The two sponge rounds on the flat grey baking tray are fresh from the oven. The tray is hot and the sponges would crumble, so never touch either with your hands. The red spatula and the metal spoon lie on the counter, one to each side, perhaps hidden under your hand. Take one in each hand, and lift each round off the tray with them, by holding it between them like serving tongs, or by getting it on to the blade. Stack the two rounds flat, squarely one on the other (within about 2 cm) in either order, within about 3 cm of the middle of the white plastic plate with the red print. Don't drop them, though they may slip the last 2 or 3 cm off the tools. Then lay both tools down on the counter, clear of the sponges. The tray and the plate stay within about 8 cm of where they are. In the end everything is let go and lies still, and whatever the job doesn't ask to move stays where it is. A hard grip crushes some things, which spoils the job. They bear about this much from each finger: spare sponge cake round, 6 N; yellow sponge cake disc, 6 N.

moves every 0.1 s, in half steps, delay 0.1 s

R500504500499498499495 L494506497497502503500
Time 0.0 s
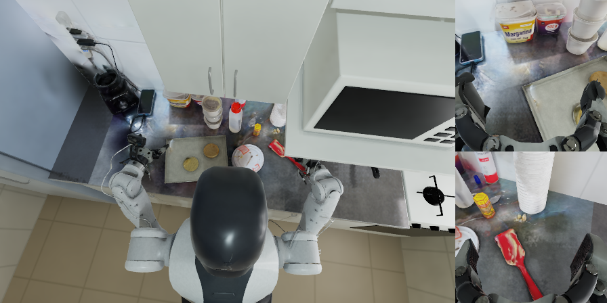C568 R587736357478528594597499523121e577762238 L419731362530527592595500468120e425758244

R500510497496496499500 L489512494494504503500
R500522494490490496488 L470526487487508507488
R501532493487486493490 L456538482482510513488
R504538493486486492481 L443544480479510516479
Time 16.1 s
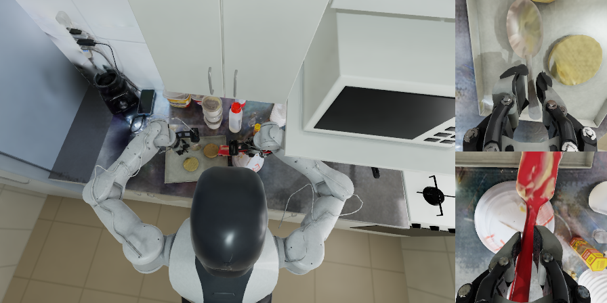C568 R522754353466593513495484599015e604708296 L448767360528596506522500402010e386704291

R506500503
hold
hold
hold
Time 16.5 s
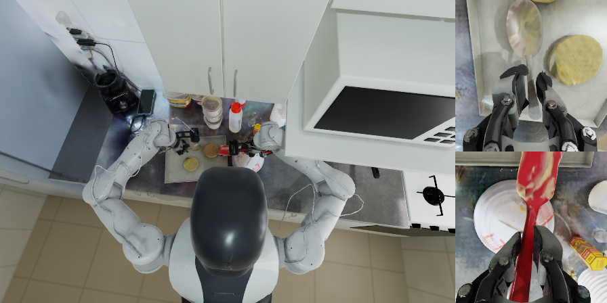C568 R523754354467593514495484599015e604707296 L448767360528596506522500402010e386703291

hold
hold
hold
hold
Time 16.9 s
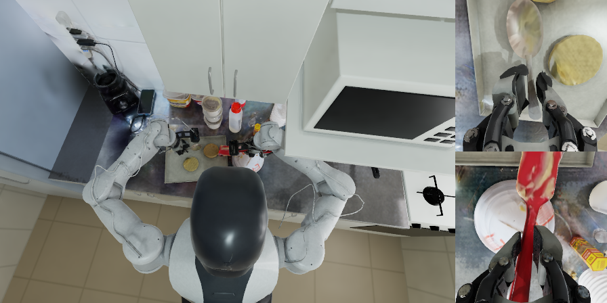C568 R523754354467593514495484599015e604707296 L448767360528596506522500402010e387704292

hold
R500508500 L500506500497500503491
R500516500 L500512500497498506491
R501530499 L504520499497500508491
R500540497499498501490e507494496 L506526500496500513491e516486521
R494532497e504486501 L511522497496500510491e517482523
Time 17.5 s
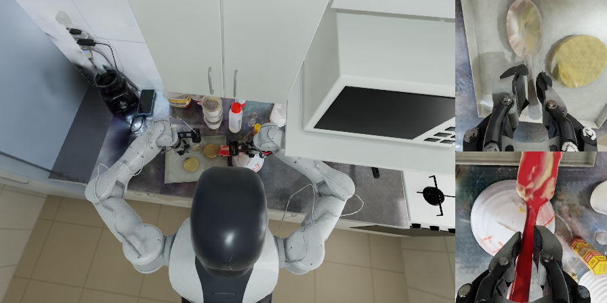C568 R522759354465593513494484599015e604707296 L449771360522598504523499403010e389704294

R496518501 L510514499497500508491
R487508504 L513506499
R480508503 L514502497
R479506501 L510502496e501482507
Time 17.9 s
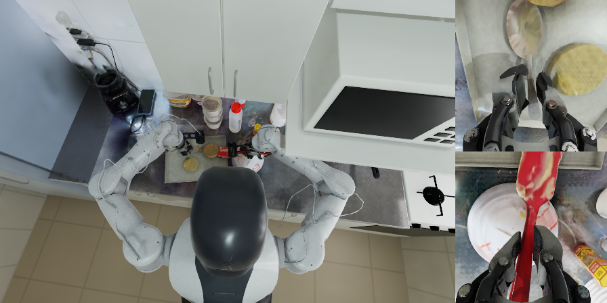C568 R521761355466593513494484598015e603706297 L451773360518598503523499403010e391701297

R480502500e489486511 L507502496e501476507
R486498500e493482510
R487494501 L501500496
R489486500 L504494496500500497491
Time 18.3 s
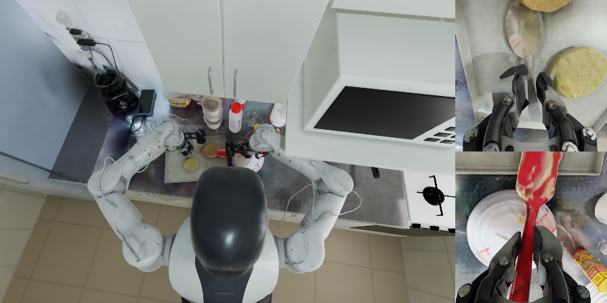C568 R518761355466593513494484599015e602704299 L451773360517598504523500403010e391699297

R492478497 L504490496501500493491
R493468499 L506480497503500489491
R494460500 L500474497503500486491e479480485
R494464500e501468504 L500478497503502489491e483480486
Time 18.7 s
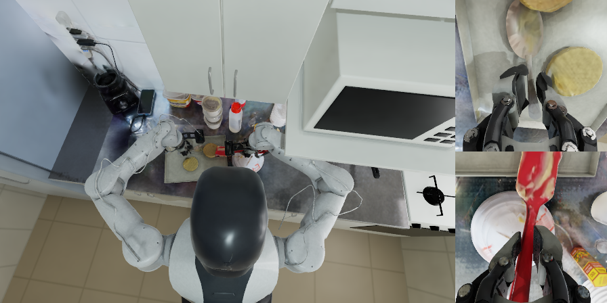C568 R518756355466593513495485599015e602701299 L452770360525597505523499403010e389698295

R494472500e503468503 L497482500504502493491
R497486500 L501490499
R497494500 L500496500
hold
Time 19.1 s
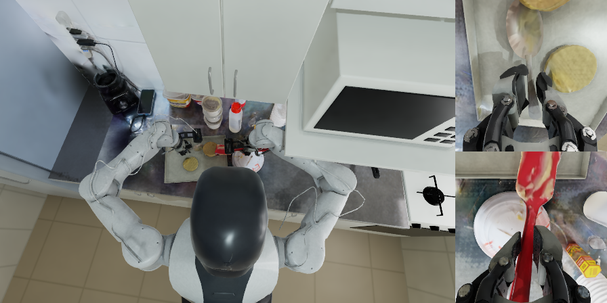C568 R518753355466593513494484599015e602698299 L451768359527596506523500403010e387696294

R497498497
R497498497
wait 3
R506500497 L507498499
R511500494500502500490 L513498499
R527500490500504500490 L530500498500504500491
R541498484500506500490 L544500496500506500491
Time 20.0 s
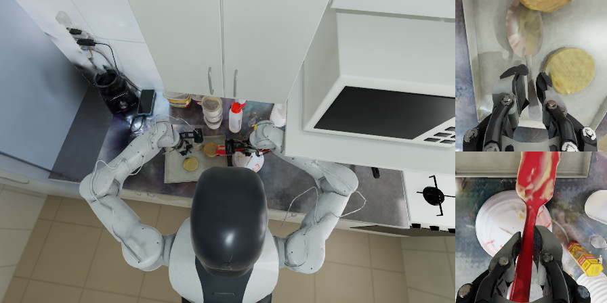C568 R520752353466593513495484599014e605698297 L454768359528596506521500402010e388696295

R556498477500508500490 L559500494500508500491
R564498473500510500490 L566500493500508500491
R547500481500506500490 L548500494499506501491
R547500481500506500490 L547500493499506501491
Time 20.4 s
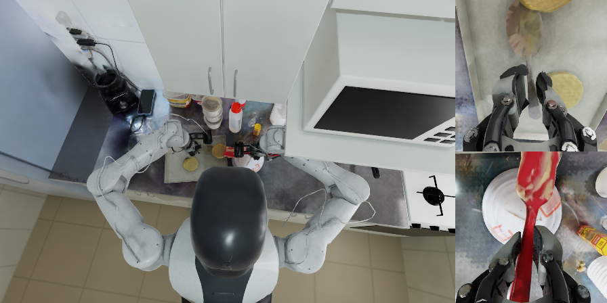C568 R531752349466593515501484599014e613697290 L465767358528596505516500401010e393697299

R558498476500508500490e541488450 L558502496500508500491
R562500474500510500490e542490446 L565502494499508499491
R562498474500508500490 L565502494500508500491
R565498471500508500490 L566500493499508501491
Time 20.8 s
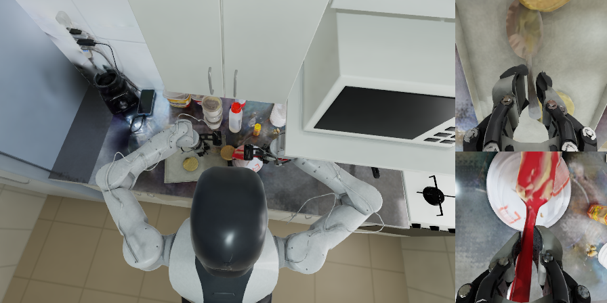C568 R542752344467593517506484599014e620696280 L478767357529596503511500401010e400698304

R562498474501510501490 L562500494499508501491
R561496476501510501490 L564502496500508500491
R565498474500508500490 L568502494500508500491
R544500481 L547502496
